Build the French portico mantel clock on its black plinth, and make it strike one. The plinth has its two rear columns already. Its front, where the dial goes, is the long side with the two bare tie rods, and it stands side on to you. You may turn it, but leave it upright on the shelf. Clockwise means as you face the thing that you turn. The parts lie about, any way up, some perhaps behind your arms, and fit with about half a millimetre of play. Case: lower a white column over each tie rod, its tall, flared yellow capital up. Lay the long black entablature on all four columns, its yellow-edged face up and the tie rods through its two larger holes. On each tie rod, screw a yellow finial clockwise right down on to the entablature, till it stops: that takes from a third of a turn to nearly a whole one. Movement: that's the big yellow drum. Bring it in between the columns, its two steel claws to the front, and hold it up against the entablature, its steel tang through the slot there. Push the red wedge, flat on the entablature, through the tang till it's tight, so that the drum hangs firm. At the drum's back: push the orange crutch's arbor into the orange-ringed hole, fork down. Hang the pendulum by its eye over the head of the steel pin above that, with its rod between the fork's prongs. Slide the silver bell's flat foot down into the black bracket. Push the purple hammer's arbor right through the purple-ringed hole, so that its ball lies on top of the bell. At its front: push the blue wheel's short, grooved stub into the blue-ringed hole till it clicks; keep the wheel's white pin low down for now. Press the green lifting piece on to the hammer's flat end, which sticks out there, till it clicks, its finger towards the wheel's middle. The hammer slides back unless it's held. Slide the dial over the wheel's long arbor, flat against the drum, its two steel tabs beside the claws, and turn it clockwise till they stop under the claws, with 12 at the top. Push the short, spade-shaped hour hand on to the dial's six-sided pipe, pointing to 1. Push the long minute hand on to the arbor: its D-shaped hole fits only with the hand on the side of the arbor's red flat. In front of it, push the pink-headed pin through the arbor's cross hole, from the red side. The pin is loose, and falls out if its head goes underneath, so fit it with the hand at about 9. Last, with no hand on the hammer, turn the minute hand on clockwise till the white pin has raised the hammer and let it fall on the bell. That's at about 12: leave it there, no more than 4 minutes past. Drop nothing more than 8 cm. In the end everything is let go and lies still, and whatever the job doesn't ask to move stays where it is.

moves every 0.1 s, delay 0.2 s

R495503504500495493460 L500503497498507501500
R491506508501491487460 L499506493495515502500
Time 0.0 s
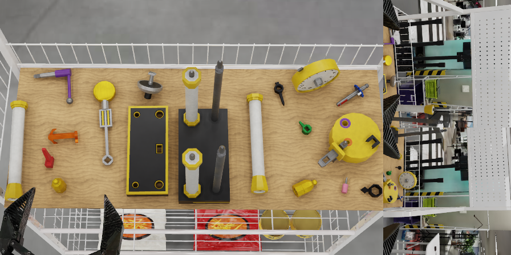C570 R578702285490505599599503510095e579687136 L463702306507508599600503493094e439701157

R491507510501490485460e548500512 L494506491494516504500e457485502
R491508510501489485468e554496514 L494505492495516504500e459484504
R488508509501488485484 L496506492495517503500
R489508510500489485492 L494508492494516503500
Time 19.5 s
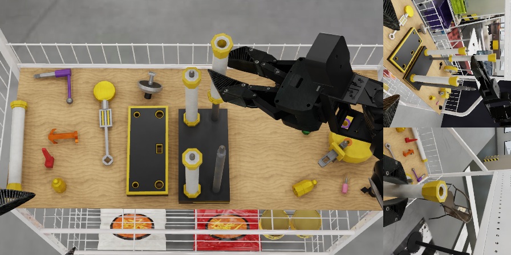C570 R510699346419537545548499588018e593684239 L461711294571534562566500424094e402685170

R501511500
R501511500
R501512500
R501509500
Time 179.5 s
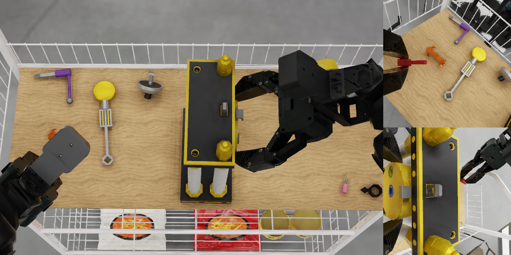C570 R512719329422562501502500600082e599664252 L443742320495587549568539438011e403668229

L499499499493511513500
L500501498492511513500e513471525
L500500500493512513500e514470525
L498498501494512513500
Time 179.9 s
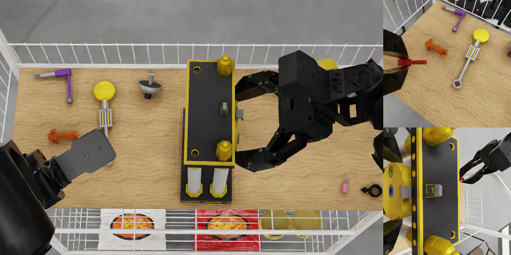C570 R512719329422562501502500600082e599664252 L444742318487591540549541423011e408660239

L499500500493511513500
L499500500493511513500
L498499500493512513500
L498500500493512513490
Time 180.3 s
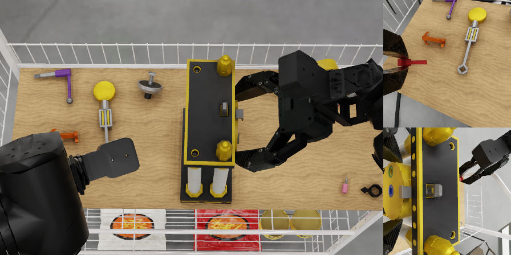C570 R512719329422562501502500600082e599664252 L444742318477592533528538412011e414649248

L498499500493511513504
L498499500493511513500e529476515
L498499501493512513500e530477513
L496498501493511513500
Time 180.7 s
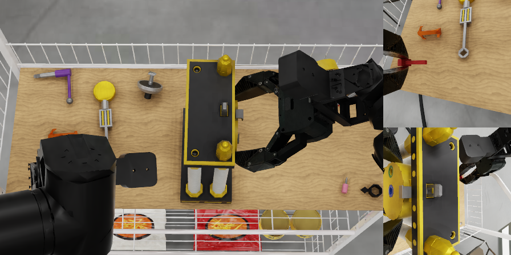C570 R512719329422562501502500600082e599664252 L445743317466590526506530405011e424641255

L496499500493511513490
L498499501493512513490
L499499501493512513504
L498500500493511513500
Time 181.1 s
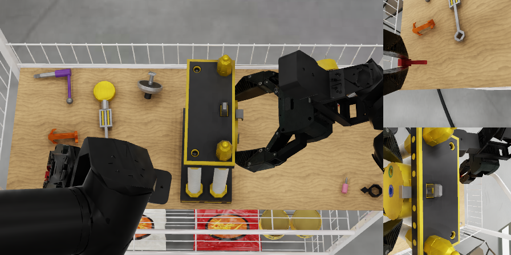C570 R512719329422562501502500600082e599664252 L445743316454586523484518403011e436634260

L498501500493511513500
L498504501496507508500
L498506502499503503500e499511500
L498507500e494514500
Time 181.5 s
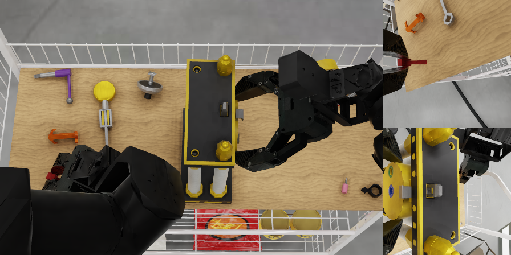C570 R512719329422562501502500600082e599664252 L445744315444580522467503406011e447632262

L499509497499500501500
L501508500499501502500
L501508500
L500505499e496508499
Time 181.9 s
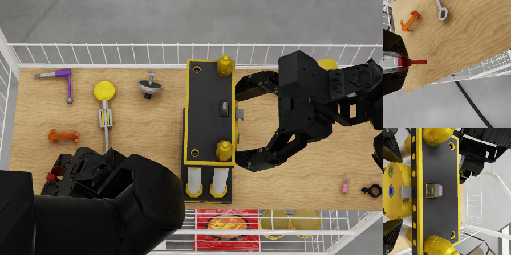C570 R512719329422562501502500600082e599664252 L444746316442578523465501406011e447635262

Le494505499
L499501498
hold
hold
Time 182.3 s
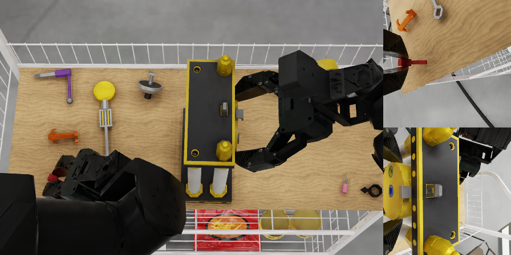C570 R512719329422562501502500600082e599664252 L444748316441578523465501406011e447638262

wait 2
L501503500
L501506500499501500500
L501508499
L500505500
L500505500e495510499
L500505501e494512498
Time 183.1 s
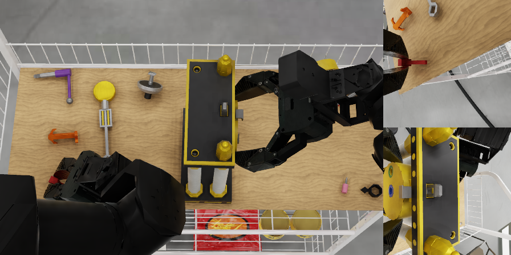C570 R512719329422562501502500600082e599664252 L444750315442578522464500407011e447639262

L499507498
L500504500
L500502500
hold
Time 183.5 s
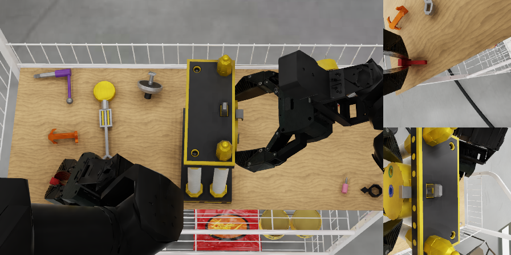C570 R512719329422562501502500600082e599664252 L444751315442578522464500407011e445642261

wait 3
L500500500
L500500500500500500490
hold
L500500500500500500504
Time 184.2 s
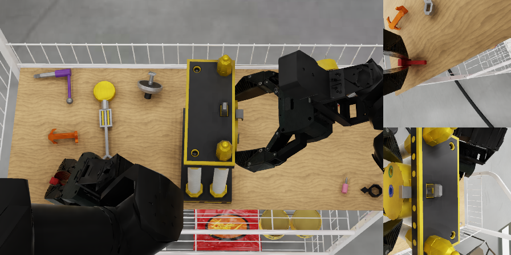C570 R512719329422562501502500600082e599664252 L444751316442578522464500407011e445642261

L500500500500500500514
L500500500500500500509
L500500500500500500506
hold
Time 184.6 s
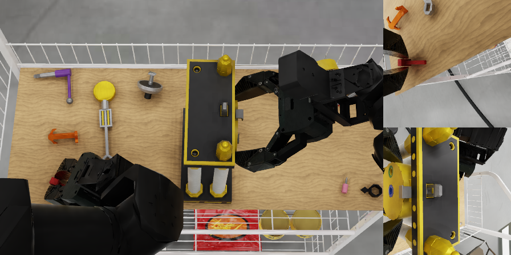C570 R512719329422562501502500600082e599664252 L444751315442578522464500407016e445642261

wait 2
L502497499
L504495499
L510487497
L515480494
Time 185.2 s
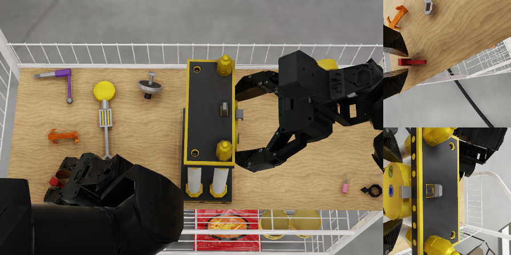C570 R512719329422562501502500600082e599664252 L445751315442578522464500407020e445642261

L515480495e498491500
L512485496e496496500
L505494496
L502498499
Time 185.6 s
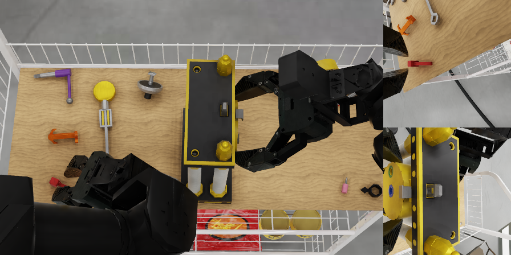C570 R512719329422562501502500600082e599664252 L450744314442578523464500407020e446638262

hold
hold
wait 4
L498498502497500493512
L495496503494500486512
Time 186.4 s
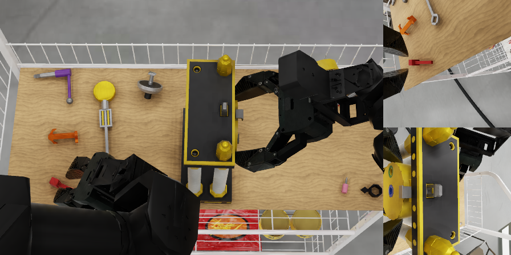C570 R512719329422562501502500600082e599664252 L450743313442578522464500407020e444638261

L492493505494499484510
L496495503494500484500
L496495503494500484500
L495494503494500483500
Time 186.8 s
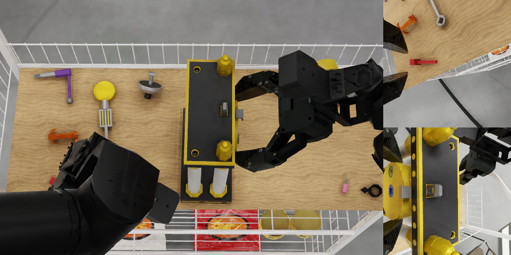C570 R512719329422562501502500600082e599664252 L448742314458589516464499407031e431634258

L494493505494499483500
L493494506494499484500
L493494505494499484500
L492495504494499485500
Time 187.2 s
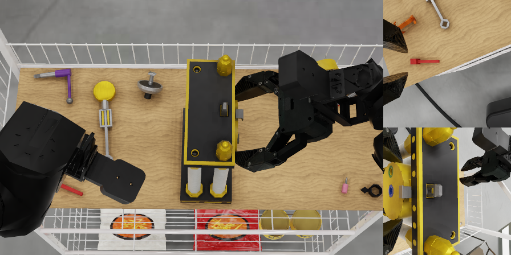C570 R512719329422562501502500600082e599664252 L447740314482598507463500407032e417632252

L492497504493499485500
L493498504493499484500
L493503504496498490500
L495507503499498497500
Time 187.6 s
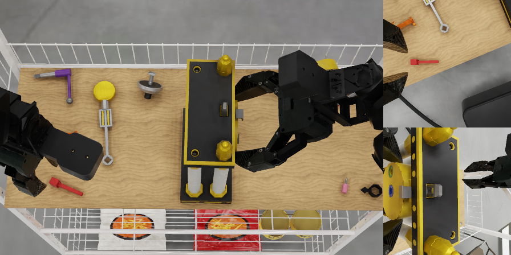C570 R512719329422562501502500600082e599664252 L445738315505600497463499407032e410634247

L501508500499500498500
L502508500e500510500
L500509501499500498500
L500506500
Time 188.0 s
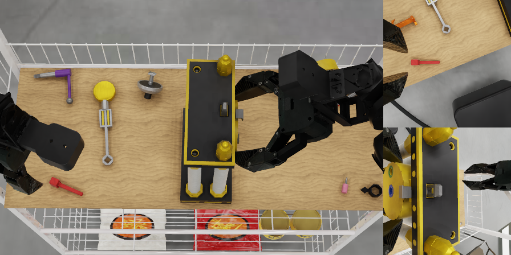C570 R512719329422562501502500600082e599664252 L443740316512599495464500407032e409637247

L499503500
L502501500
L502501500
L502501500
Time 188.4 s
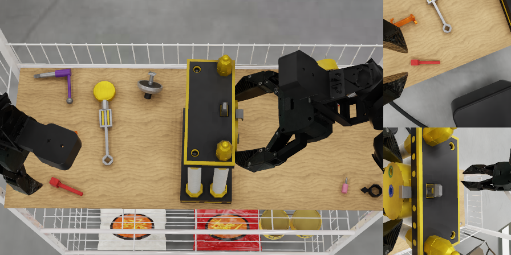C570 R512719329422562501502500600082e599664252 L443742316514599494464499407032e410640247

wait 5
L502509499
L503517499
L502520498
L500519498
L500514499
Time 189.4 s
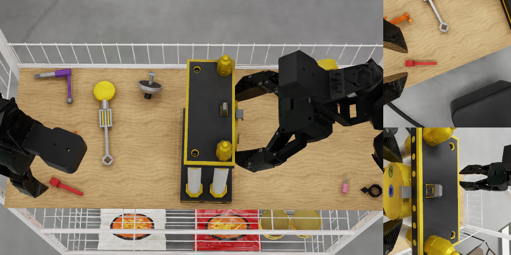C570 R512719329422562501502500600082e599664252 L445746316514599494464500407032e411642248

L500510499
L500506500
L499504499
L499503500
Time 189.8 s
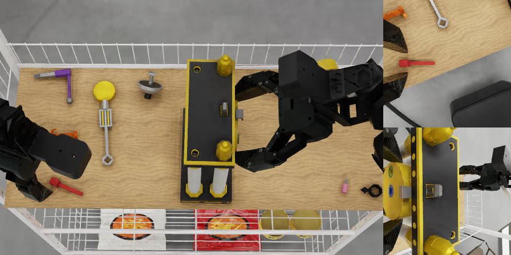C570 R512719329422562501502500600082e599664252 L445751316514599494464499407032e413645248

L499503500
L499502500501500500475
L499501500501500500475
L498500499500500500482
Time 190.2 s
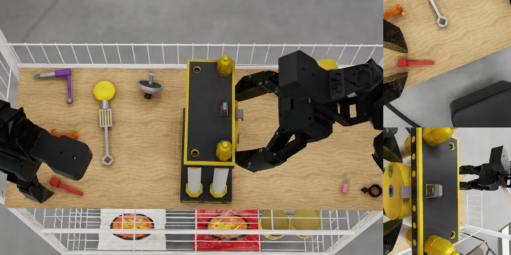C570 R512719329422562501502500600082e599664252 L445752316514599494464500407029e413645249

L498500500500500500495
L498500500
L498500500
L498500500500499500504
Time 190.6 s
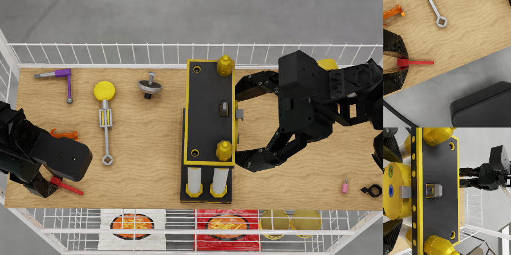C570 R512719329422562501502500600082e599664252 L446752316515599495464500407011e413645248

L497496500
L496491501500500500490
L494482503
L492475504500500500504
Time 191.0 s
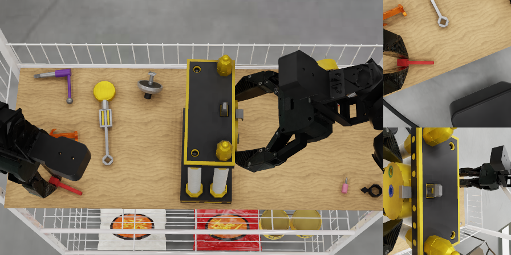C570 R512719329422562501502500600082e599664252 L445751315514599494464500407011e412645248

L495483503
L499494501
hold
hold
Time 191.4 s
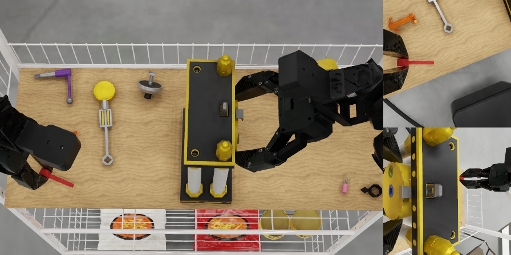C570 R512719329422562501502500600082e599664252 L443745317514599495464500407011e410641247

hold
L505483501500499500500
L511466502500498500500
L524456507501496500500
L532455508501494500500
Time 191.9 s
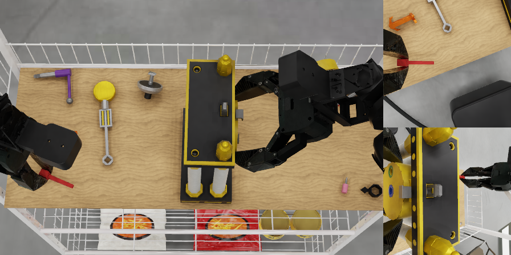C570 R512719329422562501502500600082e599664252 L444741316514599494466499406011e410639247

L538454508501494500500
L537454508501494500500
L537454508501495500500e513486508
L536454508501494500500e516487508
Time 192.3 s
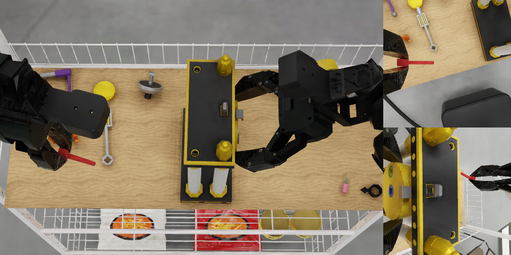C570 R512719329422562501502500600082e599664252 L456722320514599496475500403011e412631249

L538454508501494499500
L537454508501494500500
L536460509501494500500
L536466510501494500500
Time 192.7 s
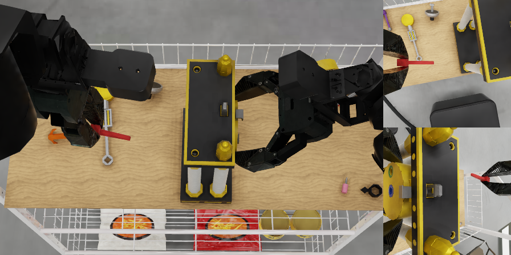C570 R512719329422562501502500600082e599664252 L471704323515599497485500401011e419624252

L534486509500493500500
L531502508500493500500
L524510506500494500500
L515506504500496500500
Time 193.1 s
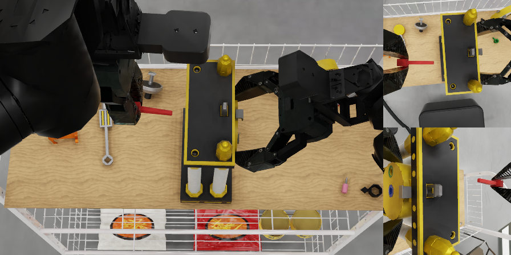C570 R512719329422562501502500600082e599664252 L485694326515599499494500400011e431619257

L513504503
L513504502
L513504501
L510502502501499500500
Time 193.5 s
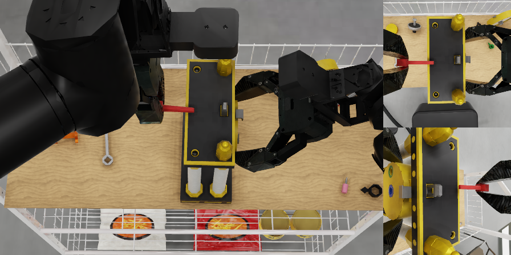C570 R512719329422562501502500600082e599664252 L492697328514599500499500400011e438621259

L509502502e506508502
L508502501e506508502
L509503499499499499500
L508502501
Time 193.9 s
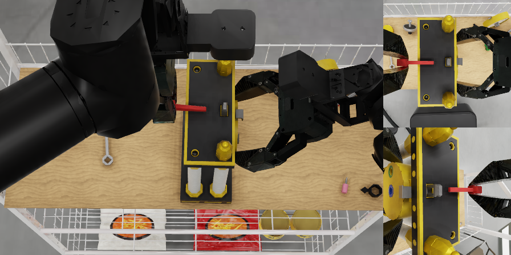C570 R512719329422562501502500600082e599664252 L496698329514599501499501400011e442623260

L507502501
L504501500
hold
hold
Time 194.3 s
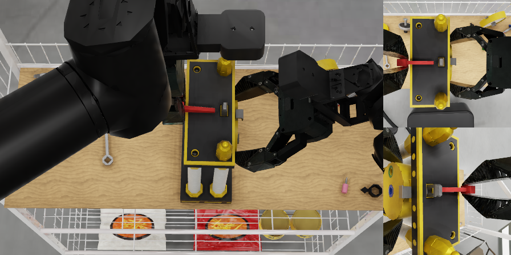C570 R512719329422562501502500600082e599664252 L499698329515599500500500400011e444624261

hold
L502501501
L503500501
L505500501
L507500500
L506500500
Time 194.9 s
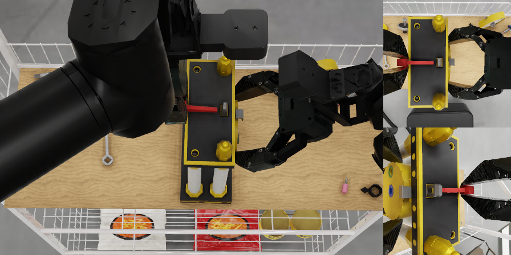C570 R512719329422562501502500600082e599664252 L500698329515599500500500400011e445624261

L505500500
L506500500
L506500500
L506500500
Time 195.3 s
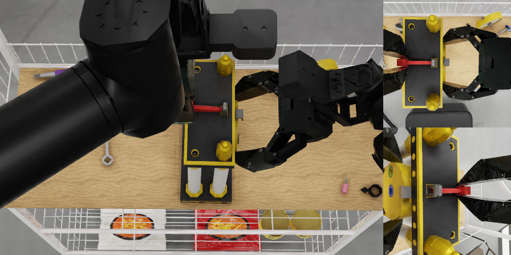C570 R512719329422562501502500600082e599664252 L502698329515599500500500400011e447624262

L506500500
L506500499
L507500500
L507500500
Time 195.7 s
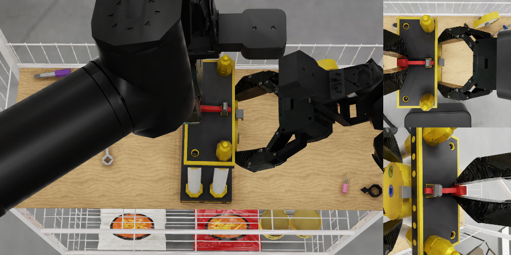C570 R512719329422562501502500600082e599664252 L505698329514599500500500400011e449625262

L507500500e503506501
L505500500e502506501
L505501499
L502500500
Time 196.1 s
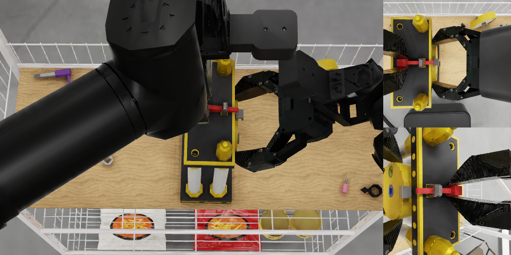C570 R512719329422562501502500600082e599664252 L507698329514599500500500400011e451626262

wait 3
L502500500500500499500
L503500500
L505500500
L508500499
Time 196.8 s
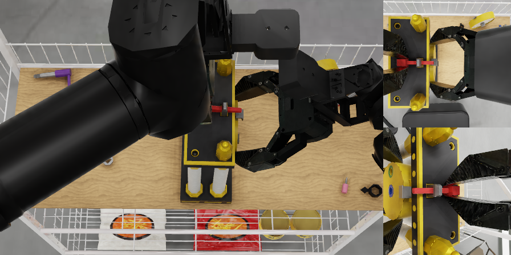C570 R512719329422562501502500600082e599664252 L508698329515599500501500400011e452626262

L510500499
L510500499
L510500499
L510500499
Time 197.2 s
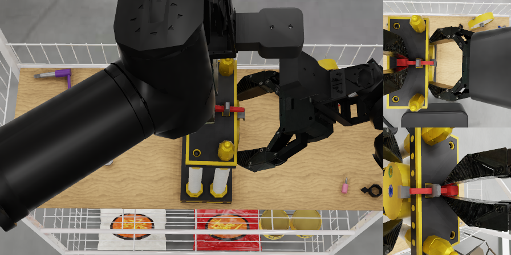C570 R513719329422562501502500600082e599664252 L509698329515599500502500400011e453627262

R498500500 L508500499
R497500500 L507501499
R497500500 L506501499
R497500500 L506501499
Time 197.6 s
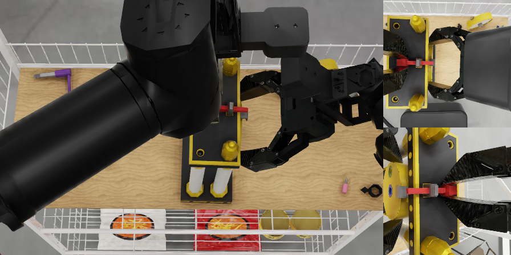C570 R513719329422563501502500600082e599663252 L510698329515599500502500400011e455627262

R497500500 L506501499
R497500500 L506501499
R497500500 L506501499
R497500500 L506501499
R498500500500500500514 L503501499501500499514
R500499500500500500509 L501500500500500500509
R503498500500500500507 L498497500499500500505
R508501500 L496493502
R516495499 L495483501
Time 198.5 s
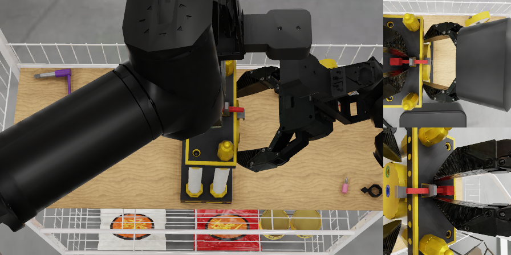C570 R512717329421562501501500600089e599663252 L511698329515599500501500400020e455626262

R522489499 L494474501
R521490500 L495476501
R516494499 L496482501
R509500499 L497491500
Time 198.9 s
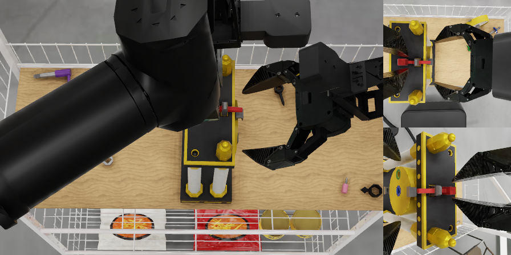C570 R518713329421562501501500600090e603661251 L510691329516599500501500400020e454623262

R505504500 L498497501
R503505499 L498500500
R503505499 L498500500
R503505499 L498500500
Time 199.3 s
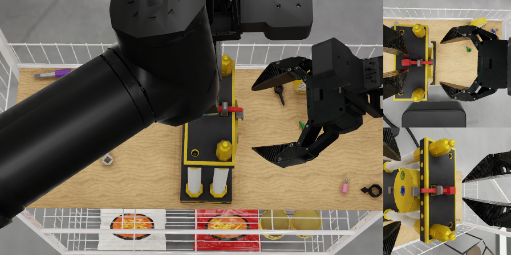C570 R520711329421562501501499600090e605660250 L510688329516599500501500400020e454621262

R503506500 L498500500
R503506500 L498500500
R503506500
R503505499
R503505499
R503506500
R504506500
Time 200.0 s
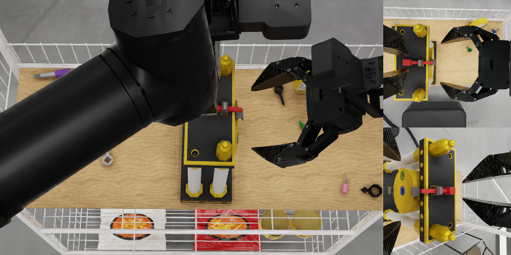C570 R520711329421562501501500600090e605660250 L509688329515599500502500400020e453621262

R503506500
R503505500
R503505499
R503506500
R503506500
R503506500
R503506499
R503506499
R503506499
R503506500
R504506500
R503505500
R503505499
R503505499
R510505492500505501500 L488508498501499498480
R518505484501509503500 L477517495501498496480
R522506479501509503500 L472523493500497495488
R519505478501509504500 L477524491500498494500
